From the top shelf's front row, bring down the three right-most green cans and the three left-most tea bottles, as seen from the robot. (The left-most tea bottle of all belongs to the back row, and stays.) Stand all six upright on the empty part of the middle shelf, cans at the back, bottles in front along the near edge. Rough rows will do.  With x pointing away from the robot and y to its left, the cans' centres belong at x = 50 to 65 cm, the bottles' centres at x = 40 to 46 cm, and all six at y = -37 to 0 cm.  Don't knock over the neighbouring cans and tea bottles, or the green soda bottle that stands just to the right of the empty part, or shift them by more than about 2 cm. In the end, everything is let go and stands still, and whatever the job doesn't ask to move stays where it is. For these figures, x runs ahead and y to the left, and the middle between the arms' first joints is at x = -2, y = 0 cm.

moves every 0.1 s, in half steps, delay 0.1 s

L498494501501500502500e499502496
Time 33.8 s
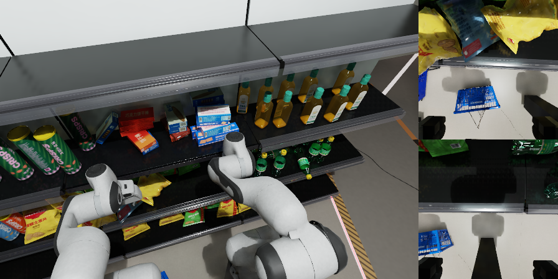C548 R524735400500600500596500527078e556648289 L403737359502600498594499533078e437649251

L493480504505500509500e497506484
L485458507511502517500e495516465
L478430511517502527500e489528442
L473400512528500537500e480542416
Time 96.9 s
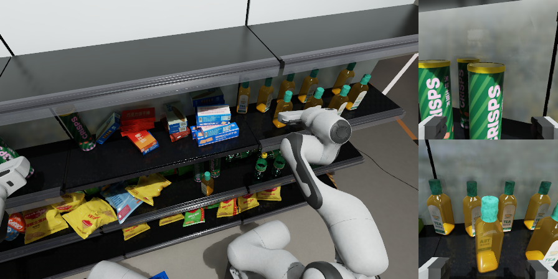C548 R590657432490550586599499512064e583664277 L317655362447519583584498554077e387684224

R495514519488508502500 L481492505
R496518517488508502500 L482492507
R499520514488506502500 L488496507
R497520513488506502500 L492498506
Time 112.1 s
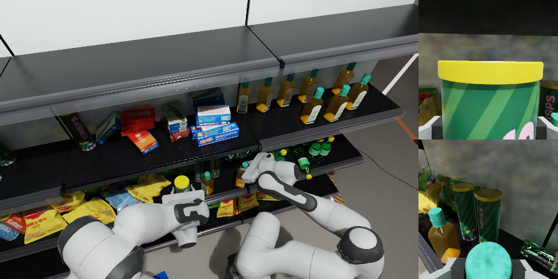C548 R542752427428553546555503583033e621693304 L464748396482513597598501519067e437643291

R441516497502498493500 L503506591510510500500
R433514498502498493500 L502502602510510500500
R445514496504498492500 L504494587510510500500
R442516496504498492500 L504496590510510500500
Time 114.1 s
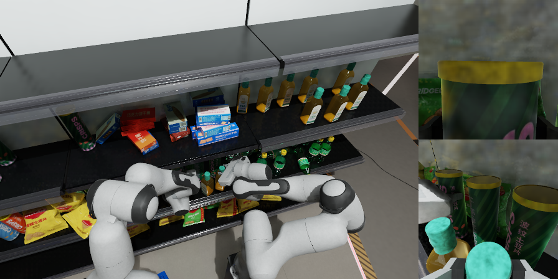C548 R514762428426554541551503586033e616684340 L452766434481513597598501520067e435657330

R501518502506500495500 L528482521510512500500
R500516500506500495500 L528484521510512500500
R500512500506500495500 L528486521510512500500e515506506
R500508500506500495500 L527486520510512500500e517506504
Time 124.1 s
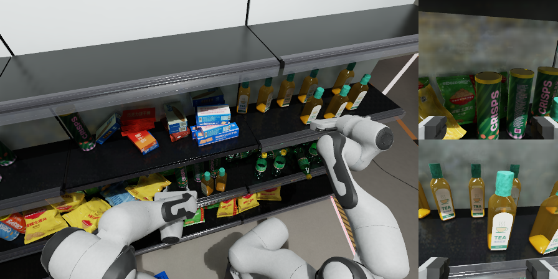C548 R624665431486553584599501517066e595671280 L458749394495528596600500506077e433642284

R514468551496514498500
R513474547496512498500
R510478544496512498500
R510480541496510498500
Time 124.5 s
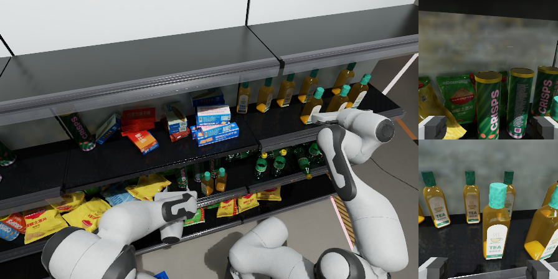C548 R625661434488553584599501513066e595668284 L458750394495528596600500506077e433642284

R510482541496510498500
R509482539496510498500
R509484539496510498500
R506490536496508498500
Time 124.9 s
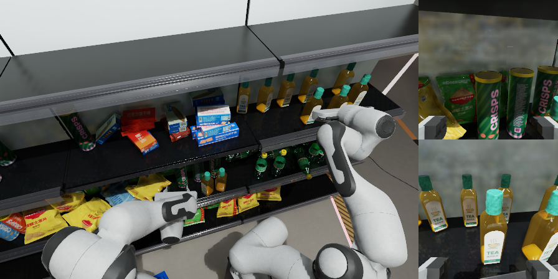C548 R625659436490553584599501512066e594666286 L459750394495528596600500505077e433642284

R507494533496508498500
R506496529496506498500
R506498529496506498500
R504498527496506498500
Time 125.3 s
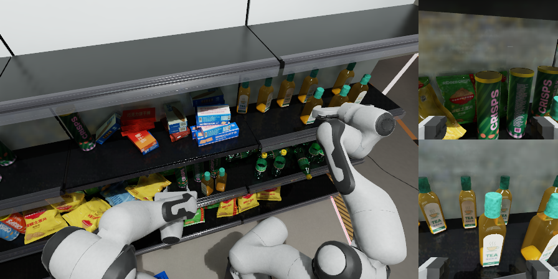C548 R625658436490553584599501511066e594665287 L459750394495528596600500505077e433642284

R504500527496506498500
R506500526496506498500
R507502521
R507502512
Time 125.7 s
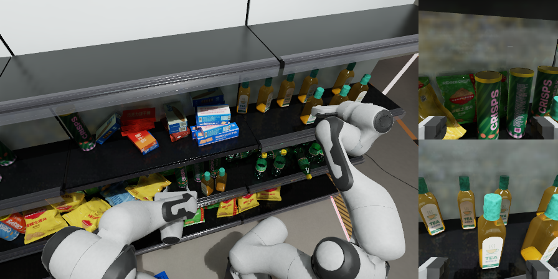C548 R625658439492555583600500509066e593663289 L459750394495528596600500505077e433642284

R505500503
R503500497
R501500494
R499502493
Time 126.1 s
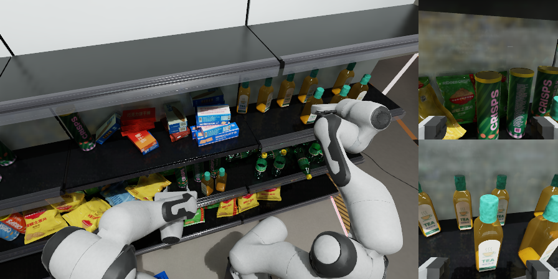C548 R626658441494555583600500508066e592662291 L459750394495528596600500505077e433642284

R498502494
R498502494
R496500495
R496500495
R496500495
R496500495
R496502511
R496506529
R494508559
R495510585
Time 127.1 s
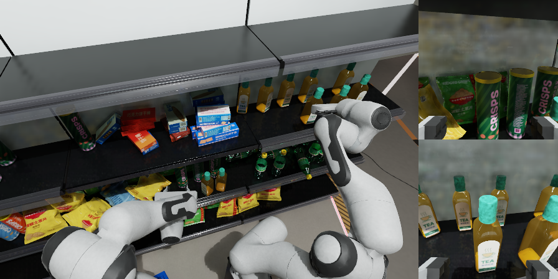C548 R626658442493554584600501508066e594662293 L459750394495528596600500505077e433642284

R496506605
R499498612
R501492605496504493500
R502486594496504493500
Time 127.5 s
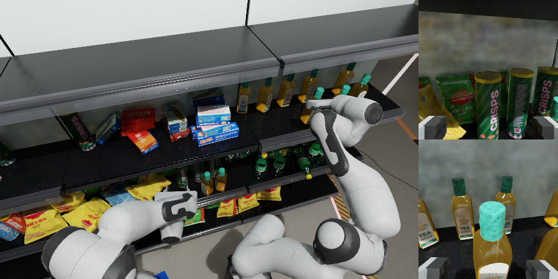C548 R624661456489553584599504511066e597661302 L459750394495528596600500505077e433642284

R505484571495506491500
R507486556495506491500
R509486536495506491500
R509488524496506493500
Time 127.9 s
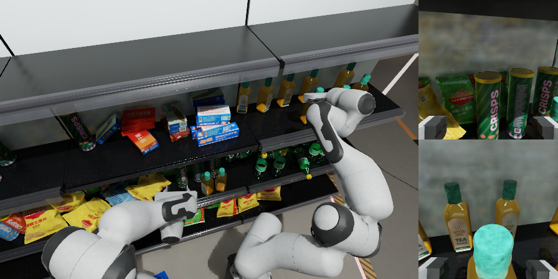C548 R624660464489553584599503511066e597660311 L459750394495528596600500505077e433642284

R507490515496504493500
R507492512496504493500
R505494512496504493495
R505494512496504493495
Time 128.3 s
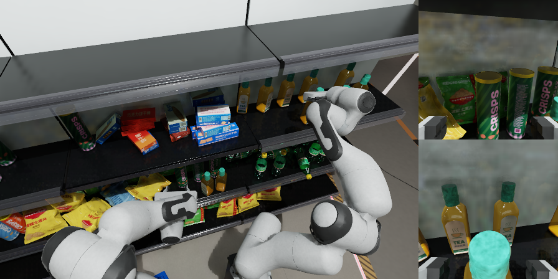C548 R624660464490553584599503510063e596659312 L459750394495528596600500506077e433642284

R502494512498504494490
R500496510498502494490
R502498506497502497495
R501500502499500498490
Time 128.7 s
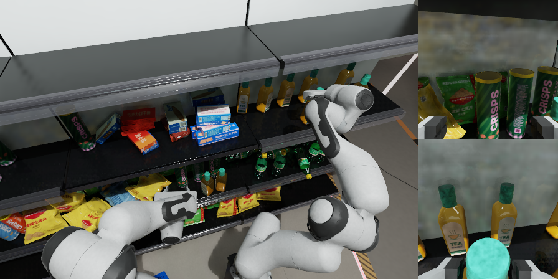C548 R624659466493554584600500508049e595657314 L459750394495528596600500506077e433642284

R503502497500500500490
R502502496501498502490
R502502496501498502490
R500502497501498502495
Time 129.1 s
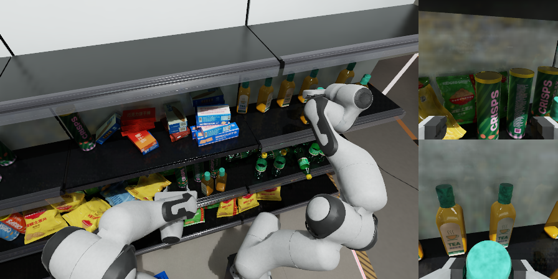C548 R625659466494555583600499508034e594657315 L459750394495528596600500506077e433642284

R499502496501498502490
R497502497501498502495
R497502497501498502495
R497490497501498502495
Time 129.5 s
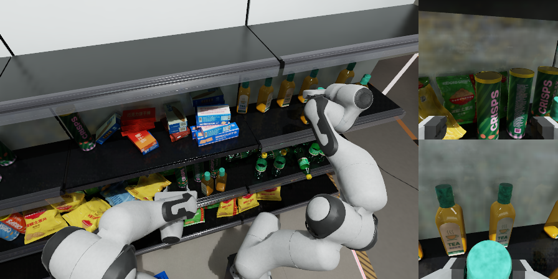C548 R625659466494555583600500508033e594657315 L459750394495528596600500506077e433642284

R497478497501498502505
R497460497
R497444497
R495452497
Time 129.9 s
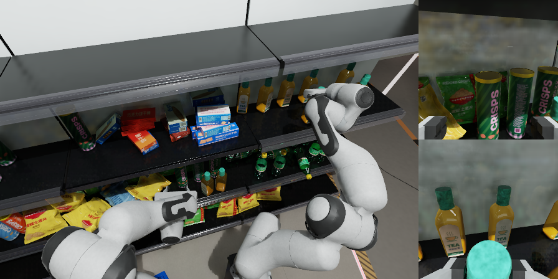C548 R625655466494554584600500507033e594657315 L459750394495528596600500506077e433642284

R494466499
R493482501
R491492502
R491494502
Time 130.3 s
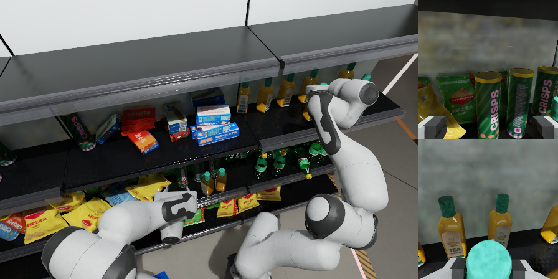C548 R625652465494554584600500508034e594656315 L459750394495528596600500506077e433642284

R491494502
R494494502
R496494501
R500496500
